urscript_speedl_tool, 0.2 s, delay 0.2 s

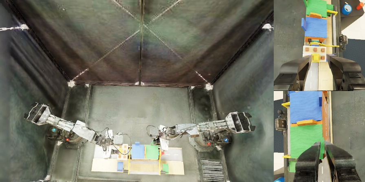R 103 1053 146, -57 79 -21, 2 27 96, 6. L -109 999 108, 54 82 -17, -1 -20 -98, 33. Camera 1240, 0 90 44, 100 0 0

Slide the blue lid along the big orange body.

speedl(in_tool([0.071, 0.002, 0.044, 0.01, 0.01, -0.01]), a=5) # right
rq_move(255) # right
speedl(in_tool([-0.035, -0.076, -0.047, -0.08, 0.14, -0.06]), a=5) # left
rq_move(107) # left
